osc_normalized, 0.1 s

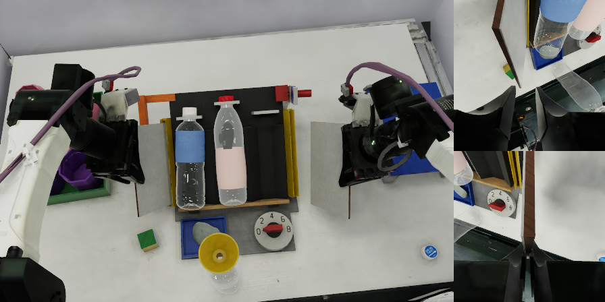R 268 -195 174, 19 34 -92, 13 -94 -32, 5. L 314 206 185, 10 -39 -91, -24 -90 36, 30. Camera 5 46 888, 43 -3 -90, -10 -99 -2

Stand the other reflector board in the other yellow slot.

[0.000, 0.000, 0.000, 0.001, -0.006, -0.004, 1.00, 0.000, 0.000, 0.000, 0.000, 0.000, 0.000, 0.31]
